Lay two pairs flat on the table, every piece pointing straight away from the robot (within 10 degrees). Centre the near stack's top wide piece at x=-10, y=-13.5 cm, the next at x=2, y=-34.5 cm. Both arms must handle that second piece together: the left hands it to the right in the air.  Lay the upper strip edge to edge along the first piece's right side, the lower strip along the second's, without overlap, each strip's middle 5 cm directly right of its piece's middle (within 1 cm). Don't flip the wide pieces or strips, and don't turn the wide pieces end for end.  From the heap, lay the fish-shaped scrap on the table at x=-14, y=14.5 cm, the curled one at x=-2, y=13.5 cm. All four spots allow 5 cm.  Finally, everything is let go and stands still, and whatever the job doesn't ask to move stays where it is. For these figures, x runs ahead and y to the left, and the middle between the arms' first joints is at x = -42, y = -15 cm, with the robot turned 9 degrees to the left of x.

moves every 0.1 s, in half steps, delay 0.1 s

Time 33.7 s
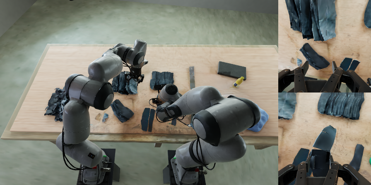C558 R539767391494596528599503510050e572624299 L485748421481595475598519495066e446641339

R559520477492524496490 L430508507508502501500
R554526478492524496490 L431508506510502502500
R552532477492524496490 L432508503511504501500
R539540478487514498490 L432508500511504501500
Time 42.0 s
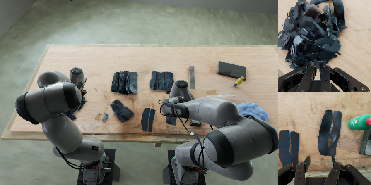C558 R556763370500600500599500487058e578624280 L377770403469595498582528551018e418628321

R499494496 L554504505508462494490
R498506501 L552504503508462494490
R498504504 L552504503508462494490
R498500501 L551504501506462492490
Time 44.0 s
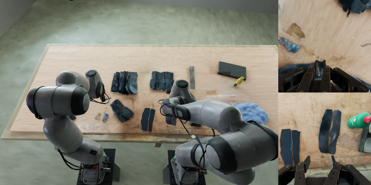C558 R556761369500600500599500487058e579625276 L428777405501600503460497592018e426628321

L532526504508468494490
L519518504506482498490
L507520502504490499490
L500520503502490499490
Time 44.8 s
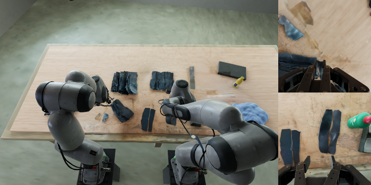C558 R556761369500600500599500487058e579625276 L434785405504600509438496579018e430631327

L500516503503494500490
L500516503502494499490
L498510504
L498506504
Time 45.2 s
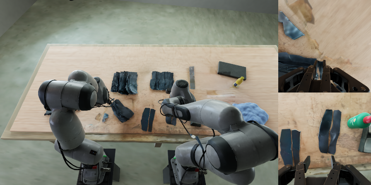C558 R556761369500600500599500487058e579625276 L434788405505599510436495576018e431632329

L498502504
L498502504
L498502504
hold
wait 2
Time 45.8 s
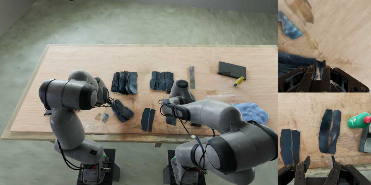C558 R556761369500600500599500487058e579625276 L434788405505599510436495576018e431632330

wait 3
L502508499
L502514499
L502518499
L500510500
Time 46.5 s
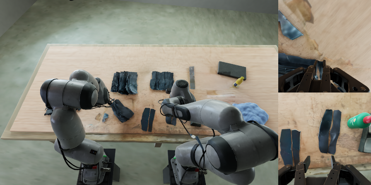C558 R556761369500600500599500487058e579625276 L434790405504599510436495576018e431633331

hold
L500502500
L500502500500500500514
L500502500500500500514
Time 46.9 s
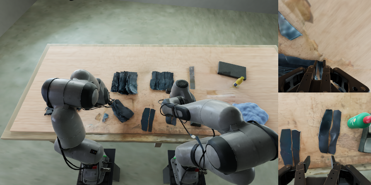C558 R556761369500600500599500487058e579625276 L434791405504599510436495576018e432634333

L502494499500500500514
L502488496500500500507
L502488496
L499492496
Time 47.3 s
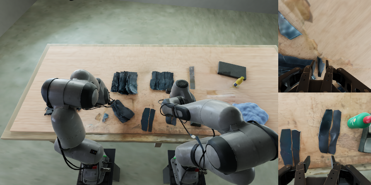C558 R556761369500600500599500487058e579625276 L434790406504599511436495576032e432634332

hold
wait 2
L500466497
L502434499
L504410502
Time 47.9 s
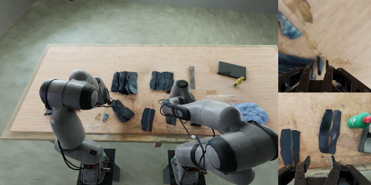C558 R556761369500600500599500487058e579625276 L434786406504599511436494576032e431632328

L500414503
L499420511
L503416513
L502450506
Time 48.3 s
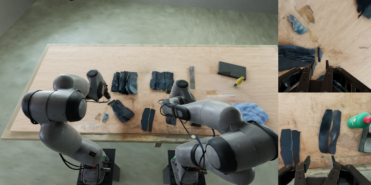C558 R556761369500600500599500487058e579625276 L435768408504599511436494576032e425626314

L499486498
L499510498
L500504503
hold
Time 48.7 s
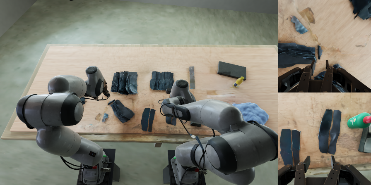C558 R556761369500600500599500487058e579625276 L435764408504599511436495576032e423625310

hold
hold
hold
hold
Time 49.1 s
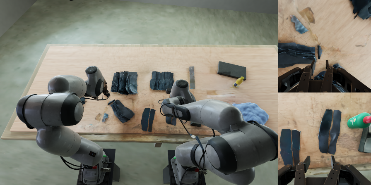C558 R556761369500600500599500487058e579625276 L435764408504599511435495576032e423625310

hold
hold
hold
hold
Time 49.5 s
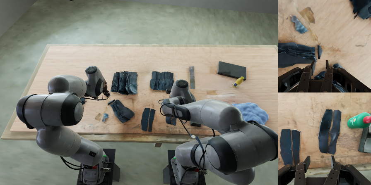C558 R556761369500600500599500487058e579625276 L435764408504599511435495576032e423625310

hold
hold
hold
hold
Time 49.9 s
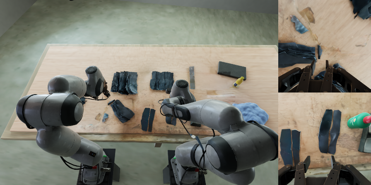C558 R556761369500600500599500487058e579625276 L435764408504599511435495576032e423625310

done
